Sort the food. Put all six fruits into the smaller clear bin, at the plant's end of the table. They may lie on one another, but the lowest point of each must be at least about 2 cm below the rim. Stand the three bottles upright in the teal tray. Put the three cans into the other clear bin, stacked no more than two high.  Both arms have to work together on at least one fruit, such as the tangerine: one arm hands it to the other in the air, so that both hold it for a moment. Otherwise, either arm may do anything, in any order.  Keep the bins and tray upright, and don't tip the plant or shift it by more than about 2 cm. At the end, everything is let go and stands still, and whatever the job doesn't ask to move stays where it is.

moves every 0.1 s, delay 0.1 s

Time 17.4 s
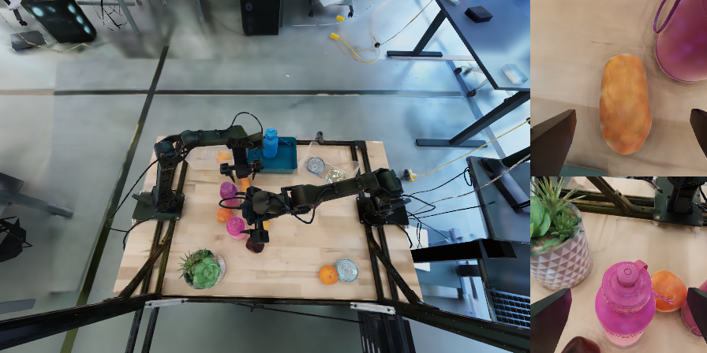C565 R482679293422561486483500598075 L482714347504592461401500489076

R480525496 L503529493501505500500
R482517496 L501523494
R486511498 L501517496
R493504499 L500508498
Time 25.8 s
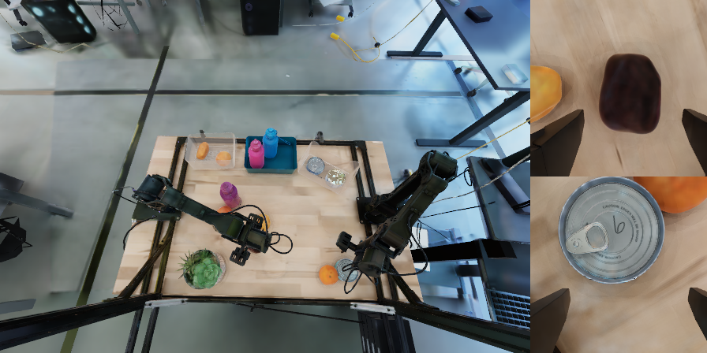C565 R591714266488597479414500550079 L492710279519598494459502409072

R495505501501470499500
R495510501501470500500
R495508500500475500500
R496506500499483500500
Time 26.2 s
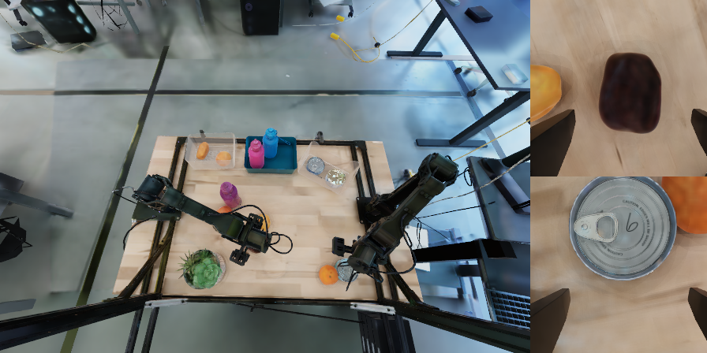C565 R588715266497597478401501516079 L492710279519598494459502409079

R497505500499488500500
R498503500500494500500
hold
hold
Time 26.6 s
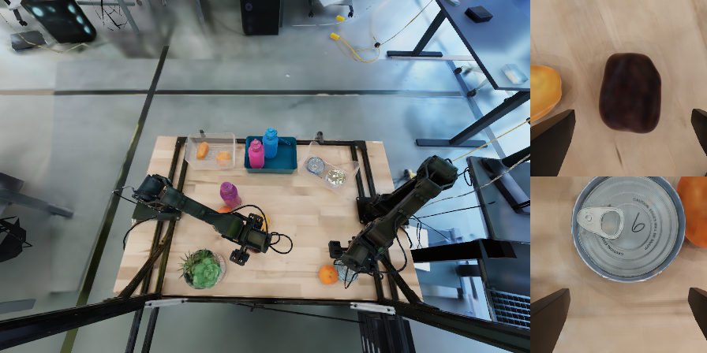C565 R587717267501597477400502502079 L492710279519598494459502409079

hold
hold
R500510496 L503511499
R500520493 L505521498
R500522487 L506529497
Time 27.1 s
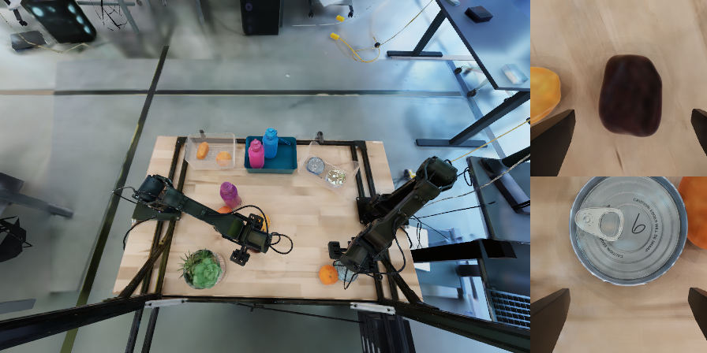C565 R587719266501597477400502502079 L493712279519598494459502409079

R500519483499500500500 L506531497
R499511483 L504524498
R499505486 L503518499
R499501492 L501509500
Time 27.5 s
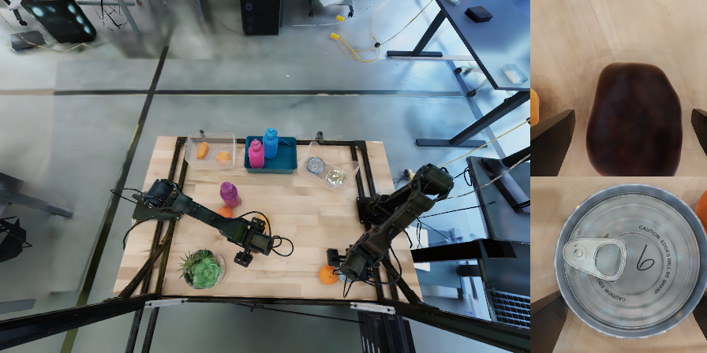C565 R587725260501597476400502502079 L494723278519598494459502409079

R500500497 L500503500
L500500500
hold
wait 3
R500501500500500500460 L501501501500500500460
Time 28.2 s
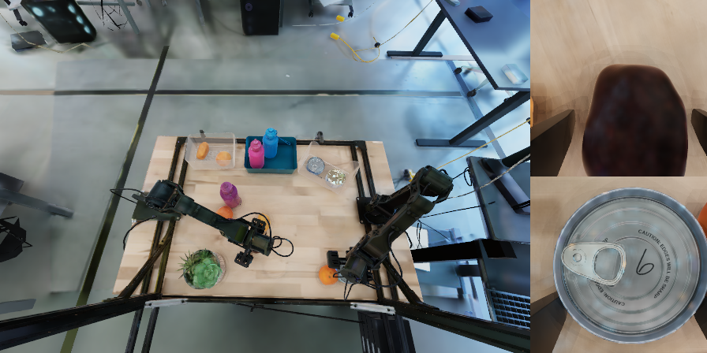C565 R587726258501597476400502502079 L495724278519598494459502409079

R500501500500500500460 L500500501500500500460
R500484501500500500460 L500500501500500500460
R500469501499500501460 L500500500500500500460
R496460521493510506460 L500484500500500500460
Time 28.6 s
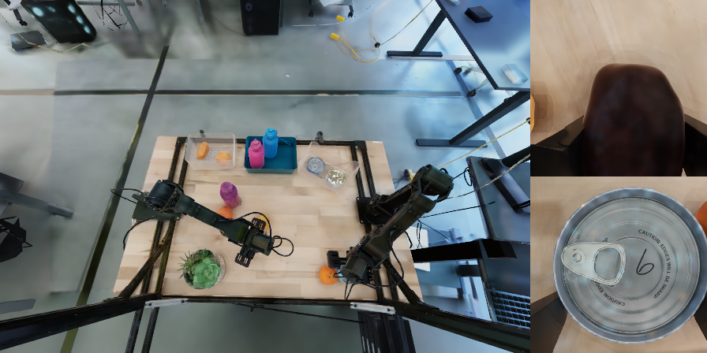C565 R587722259501597476400502502079 L495724278519598494459502409046

R492462542487520510490 L499469501500500500460
R489471558484530512490 L500452512498496497460
R489478562483533514490 L499445524497491495490
R490483562485536514490 L500455544495484493490
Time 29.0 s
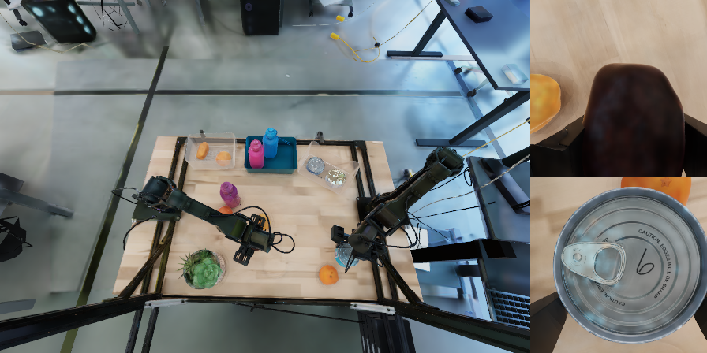C565 R584708275478590463406491532079 L495711281521597493462502407046

R490482558487538513490 L500469558494478493490
R490483556490539511490 L500478567495475492490
R490484556492541509490 L500479566495475491490
R491487556494541506490 L500479567495474491490
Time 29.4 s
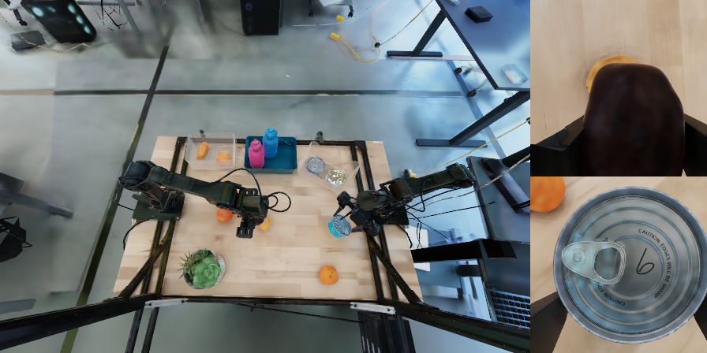C565 R580702299445578470438486577079 L495698304534594495492498400046

R492489557495542503490 L500479567495474492490
R492492558495542498490 L496480568495473493490
R492494559495542495490 L493482568495473494490
R492497562494541491490 L485488567495472495490
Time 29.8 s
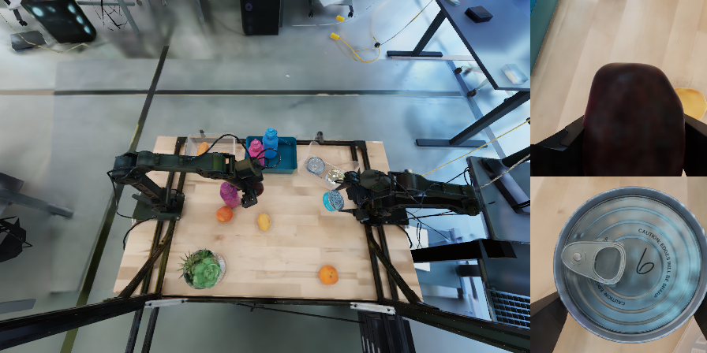C565 R578698321434575501492491599079 L494690331544590504528490405046

R492500562492539489490 L478494566496472496490
R492501566490538486490 L468502561495473499490
R491501568488536484490 L461507558495473500490
R492506569486532483490 L455513552494472501490
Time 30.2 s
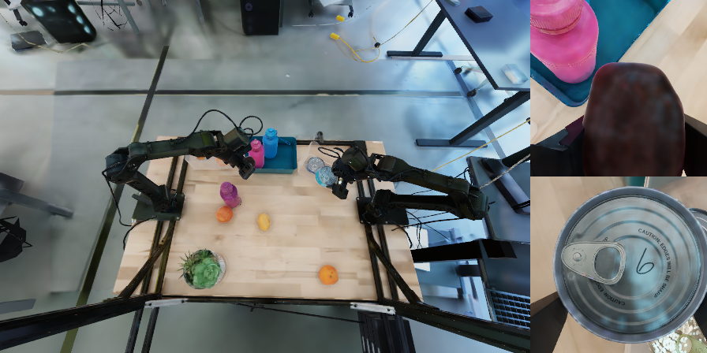C565 R574699346458588521544499590078 L484688356544588516562483423045

R491510566485528484490 L452516549493472502490
R495527541490517490490 L450518547492472502490
R497540518495507495490 L450517547492472503490
R499537503 L450518546492472503490
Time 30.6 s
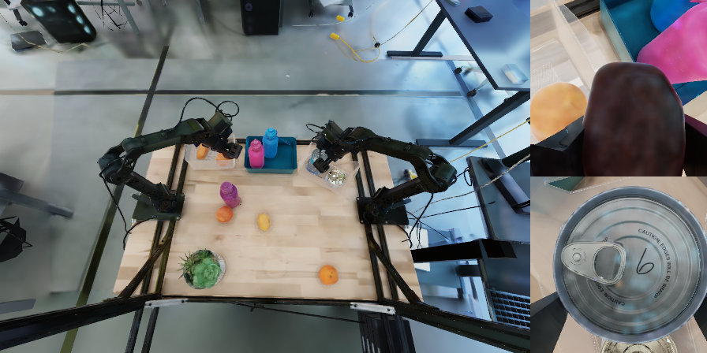C565 R572706366481597517571501571078 L464694375533591523587480455045

R498525501 L450518546492472502490
R499511501 L459533537493476502490
R500503501 L468544531494480502490
R499499500 L484551516496490501490
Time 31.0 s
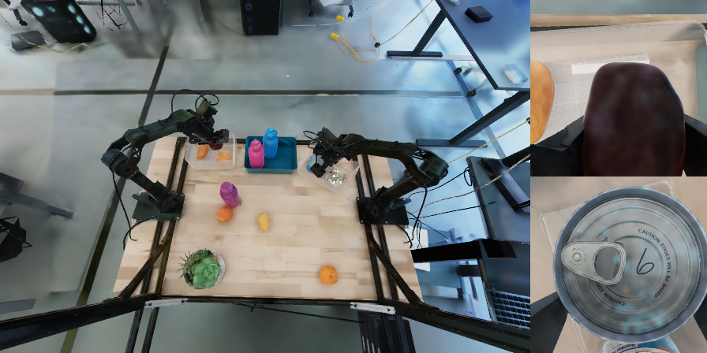C565 R572716366483597515571501570078 L446704391521595523598480490045

L494549507498496500490
L500538500
L500526500
L500512500
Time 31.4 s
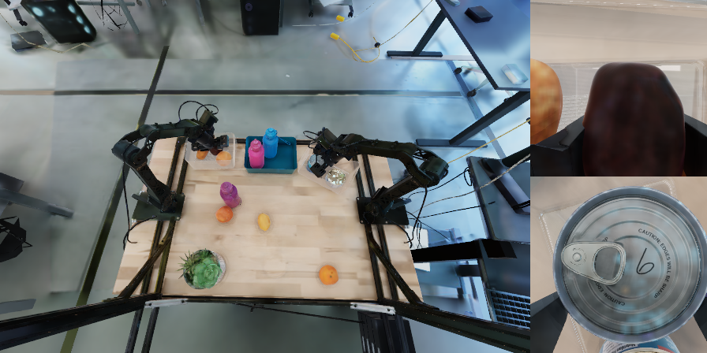C565 R572716366483597515571501570078 L443721393519596522598481498045

L501504500
hold
hold
hold
R500500501500500500514 L499500499500500500522
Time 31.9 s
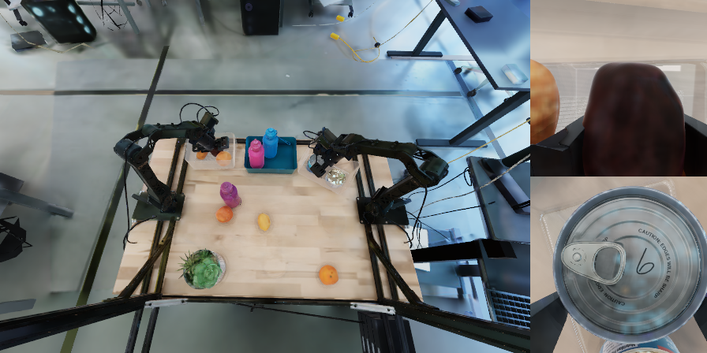C565 R572715366483597516571501570078 L443723393519596522598481497045

L499500499500500500522
R502486499 L499486499500500501519
R503473497 L500470499
R502463483502495501500 L509454492499501500500
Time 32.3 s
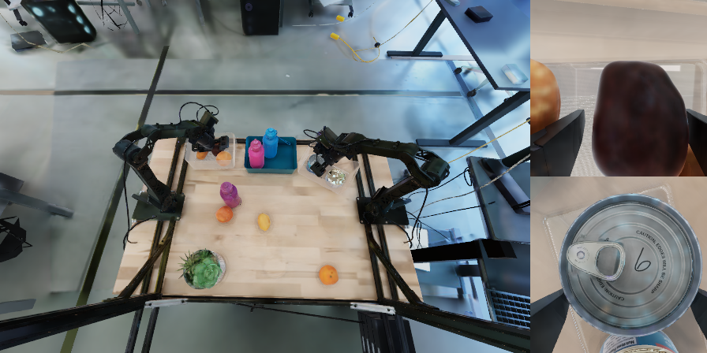C565 R572712366482597516571501570079 L443720393519596522598481497065

R503461468502491502500 L517448482497501500500
R501479450502483503500 L531455468496502501500
R500497439503478504500 L540466459495502502500
R500508433503473505500 L544472454495501503500
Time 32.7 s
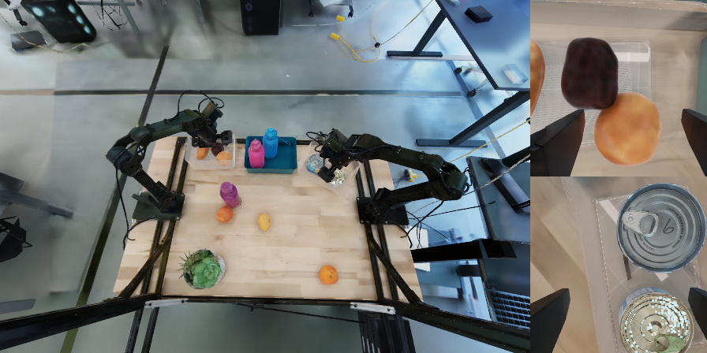C565 R572700352476596515559501581079 L452702384518597518598482496065

R499508433503471506500 L543472455496499503500
R499508433502468506500 L543474455496497504500
R499507433502466506500 L543474454496497505500
R500507434501465507500 L541479451497496505500
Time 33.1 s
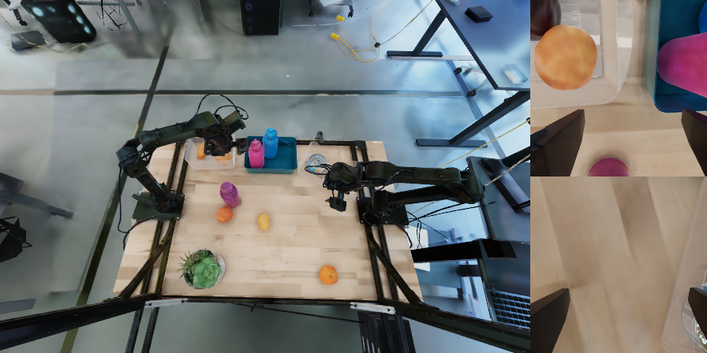C565 R572703325464593506520502598079 L470692366512598512599488498065

R500507433500464508500 L539484448499496505500
R500507433499466507500 L534495444500496505500
R500506433499467507500 L531502442500496505500
R500506433498470507500 L526510440501496505500
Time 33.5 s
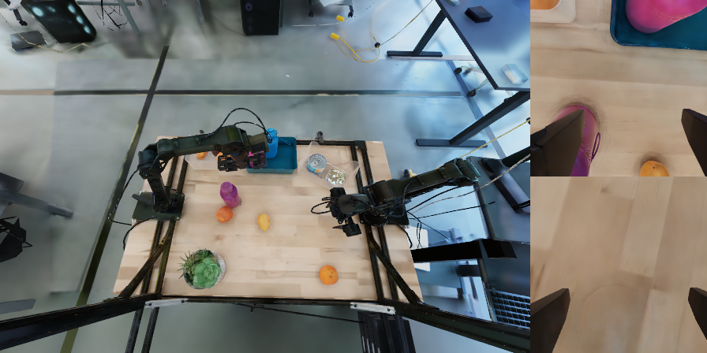C565 R572705299456588485471501596079 L485687345504599512600496503065

R501507433497471506500 L523515439502496504500
R500506434496475506500 L522517439503497503500
R500505436496478505500 L522518439504497502500
R500505444497483504500 L521519441504498502500
